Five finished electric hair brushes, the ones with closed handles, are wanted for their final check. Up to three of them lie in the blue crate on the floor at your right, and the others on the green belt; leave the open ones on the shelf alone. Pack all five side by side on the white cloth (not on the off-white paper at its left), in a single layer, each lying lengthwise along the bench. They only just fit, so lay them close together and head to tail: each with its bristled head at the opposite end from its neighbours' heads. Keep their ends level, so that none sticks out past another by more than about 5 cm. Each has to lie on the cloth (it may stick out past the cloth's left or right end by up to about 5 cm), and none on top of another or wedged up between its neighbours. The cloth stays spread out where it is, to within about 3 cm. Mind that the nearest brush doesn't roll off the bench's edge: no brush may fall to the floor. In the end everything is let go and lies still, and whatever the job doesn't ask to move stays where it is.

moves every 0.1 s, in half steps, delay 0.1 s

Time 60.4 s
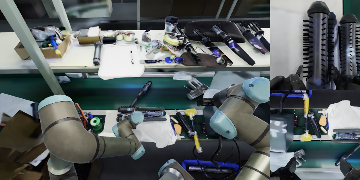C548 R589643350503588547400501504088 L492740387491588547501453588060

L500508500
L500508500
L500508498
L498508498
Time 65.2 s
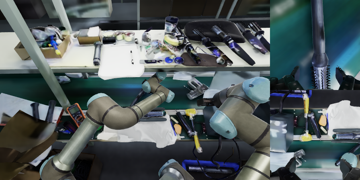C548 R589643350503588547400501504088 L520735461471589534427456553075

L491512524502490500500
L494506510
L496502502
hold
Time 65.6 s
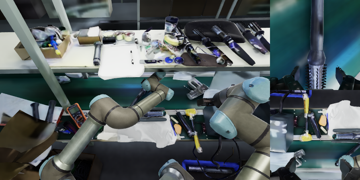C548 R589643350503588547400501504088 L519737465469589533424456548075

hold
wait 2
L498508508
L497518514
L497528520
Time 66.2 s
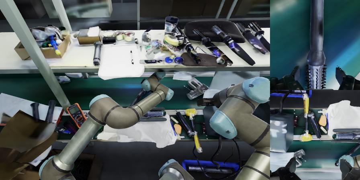C548 R589643350503588547400501504088 L518738465469589533424456548075

L495530518
L497530518
L497518512
L496520510
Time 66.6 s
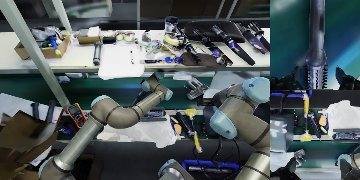C548 R589643350503588547400501504088 L517742468469589533424456547075

L492524508
L490532510
L490532510
L490530508
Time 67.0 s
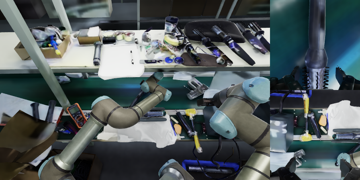C548 R589643350503588547400501504088 L516746470469589533424456547075

L492526508
L496514504
L498508502
L500502500498500500460
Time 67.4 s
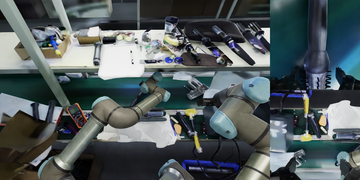C548 R589643350503588547400501504088 L515750472469589533424456547075

L500502500498500500460
L502502500498500500460
L500504500500500500460
L500504500500500500460
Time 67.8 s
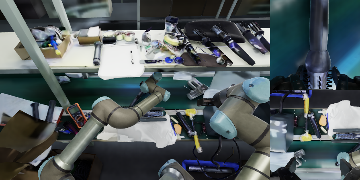C548 R589643350503588547400501504088 L515750472469589533424456548060

L500504498500500500460
L500502498
L500502498
hold
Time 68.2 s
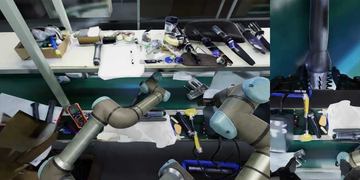C548 R589643350503588547400501504088 L515750472469589533424456547060

hold
L502502500498508500490
L504500504498516500490
L504500506498522500490
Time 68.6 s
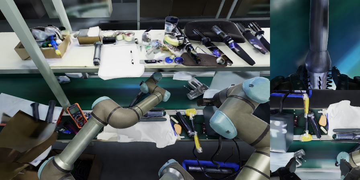C548 R589643350503588547400501504088 L515750472470589534425456550060

L504498506500522500490
L504494504500522500490
L504492504500522500490
L504462496500518500490
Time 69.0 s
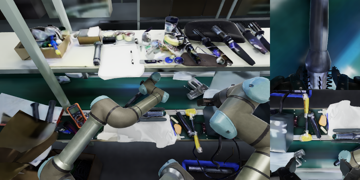C548 R589643350503588547400501504088 L516750473475589537433456560060

L501434488502514498490
L500412458508520498490
L501414432512532497490
L500418412512540497490
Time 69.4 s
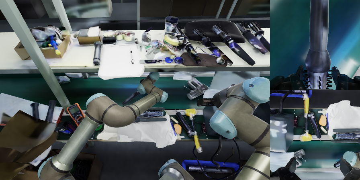C548 R589643350503588547400501504088 L515740469480589542440455566060

L500416414512540497490
L502426420512536497490
L501432428512532497490
L502458458508520498490
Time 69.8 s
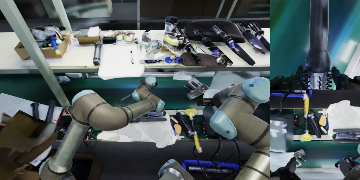C548 R589643350503588547400501504088 L515727453492585552457450575060

L503478482502508498490
L506494500
L504496500
L502494502
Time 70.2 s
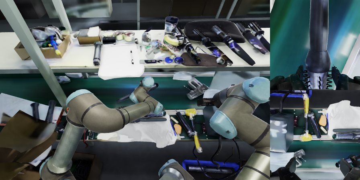C548 R589643350503588547400501504088 L515724449496585553461450577060

L502494502
L502496502
L502496500
hold
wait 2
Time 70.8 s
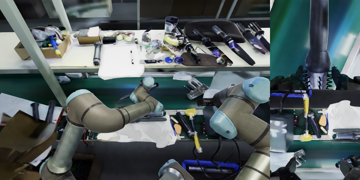C548 R589643350503588547400501504088 L515723450496584553461450577060

L505496484500504500490
L519488441498510502490
L533476382496520504490
L536470330494530506490
L527470299494536506490
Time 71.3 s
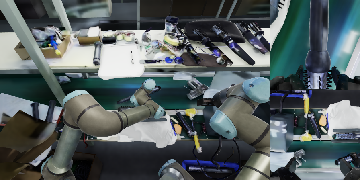C548 R589643350503588547400501504088 L519721436499585552468450581060

L510476291494536506490
L495484306494532506490
L485492345494528506490
L487498398496518504490
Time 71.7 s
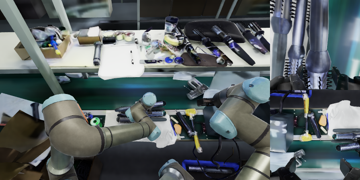C548 R589643350503588547400501504088 L520717400506587548488453587060

L492500456498508502490
L499500488
L500500502
hold
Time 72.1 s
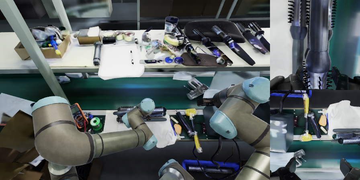C548 R589643350503588547400501504088 L519717391508588547494454588060

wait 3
L509526472500504500490
L524578409498508500490
L529624348498512500490
L517612359498510500490
L504560424
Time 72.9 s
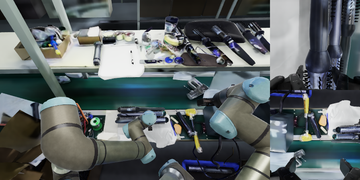C548 R589643350503588547400501504088 L523731374510588545498454589060

L499516480
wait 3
L500504506
L499508512
L499512518
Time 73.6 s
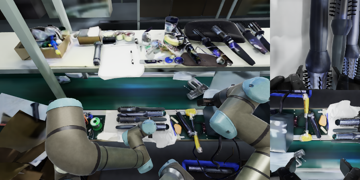C548 R589643350503588547400501504088 L523736369511589545499455589060

L501510518
L503506512
L502504510
L500506510
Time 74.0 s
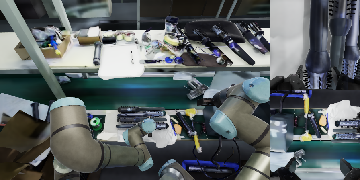C548 R589643350503588547400501504088 L523737371511588545499454589060

L501508514
L501506512
L500506510
L500504508
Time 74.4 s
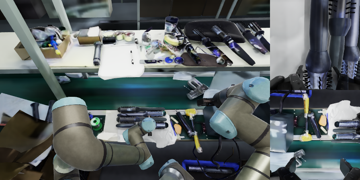C548 R589643350503588547400501504088 L523738373511588545499454589060

L500504508
L502504506
L502506504
L502508500
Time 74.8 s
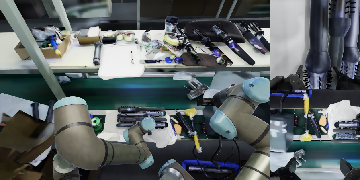C548 R589643350503588547400501504088 L523739374511589545499455589060

L500504500
L500504500
L500506500
L500508500
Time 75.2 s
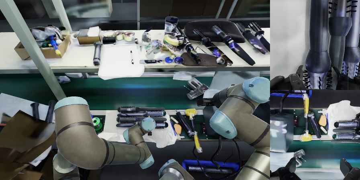C548 R589643350503588547400501504088 L523740374511588545499454589060

L500508500
L500506500
L498508500
L500500500
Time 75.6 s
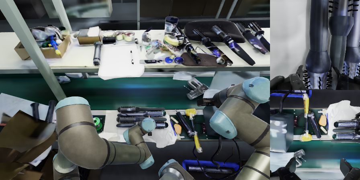C548 R589643350503588547400501504088 L523741375511588545499454589060

hold
hold
hold
hold
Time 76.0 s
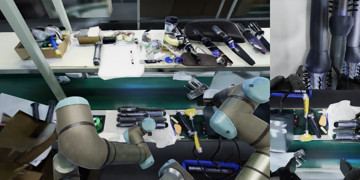C548 R589643350503588547400501504088 L523741375511588545499454589060

L500502500500500500514
L500502500500500500508
L500502500500500500508
hold
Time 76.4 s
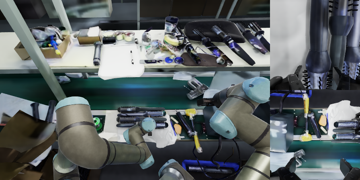C548 R589643350503588547400501504088 L523741375511588545499454589067

hold
hold
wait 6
L495472486
L493444472
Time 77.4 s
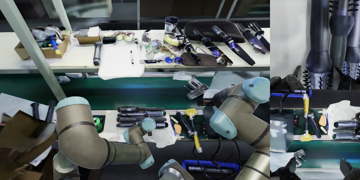C548 R589643350503588547400501504088 L523741375511588545499454589068

L474416465
L457412472
L429412483
L416416494
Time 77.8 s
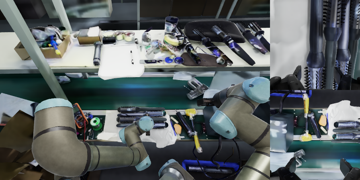C548 R589643350503588547400501504088 L517727369511588545499454589068

L404420500
L404420500
L404420500
L404418500
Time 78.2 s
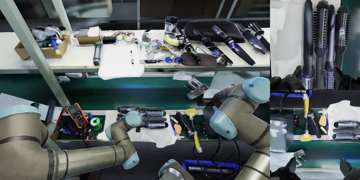C548 R589643350503588547400501504088 L500713369511588545499454589068

L404420500
L404420498
L404420498
L404420498
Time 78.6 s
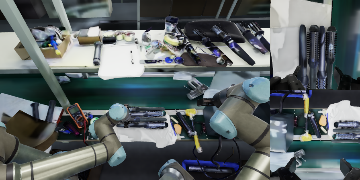C548 R589643350503588547400501504088 L483698369511588545499454589068

L404420500
L406418500
L404418500
L404416500
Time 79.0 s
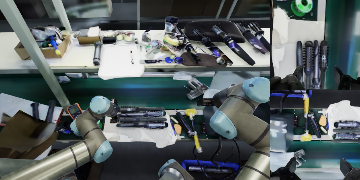C548 R589643350503588547400501504088 L465684369511589545499455589068

L404418500
L406418500
L414426500
L422432502
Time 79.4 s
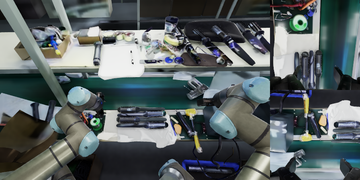C548 R589643350503588547400501504088 L448670369511589545499455589068

L454458500
L480480501
hold
hold
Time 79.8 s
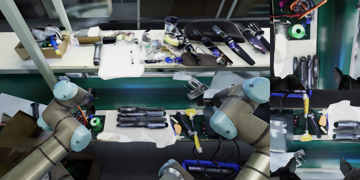C548 R589643350503588547400501504088 L440663369511589545499455589068

R508506502500502502500
R528526503498508508500
R558554505497518516500
R588582502495526526500
R614604495496536534500
R631622482498544542500
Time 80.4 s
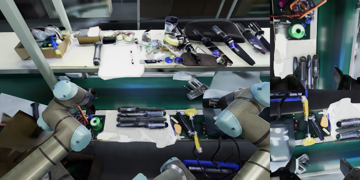C548 R600653351498589545402490516088 L440663369511588545499454589068

R641636465500550548500
R642642447506556552500
R639642431511560554500
R628636418516564551500
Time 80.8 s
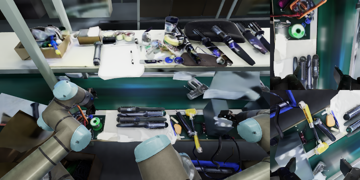C548 R625677344487586549419462545088 L440663369511588545499454589068

R616628408520564551500
R598618403524566547500
R584604404526564543500
R568588409526560537500
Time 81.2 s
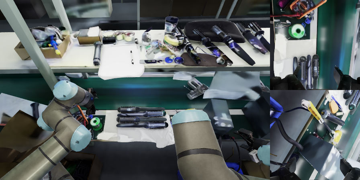C548 R646700327485574566458435563088 L440663369511588545499454589068

R554570419523552531500
R539554432521544525500
R528538449517534517500
R517524469513520511500
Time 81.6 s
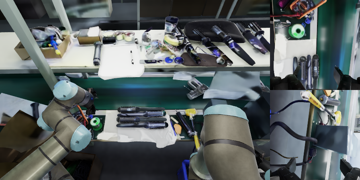C548 R655712313495561579492421561088 L440663369511588545499454589068

R507510488504508504500
hold
hold
hold
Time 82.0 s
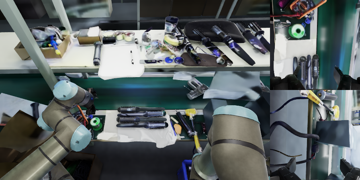C548 R657715310498558581498419558088 L440663369511588545499454589068

hold
R502504498
R510512496
R522526489
R533540484
R543556478498502500500
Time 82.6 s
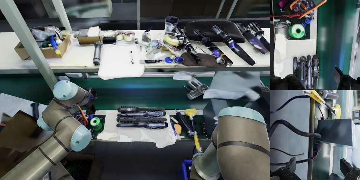C548 R659717309498558581498419558088 L440663369511588545499454589068

R551572476
R557588471496502502500
R559602471494502500500
R557618471494502500500
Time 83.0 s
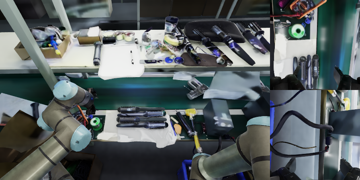C548 R668731305499560580499420560088 L440663369511588545499454589068

R551632476494502500500
R545646478
R535658482494502500500
R523668487494504500500
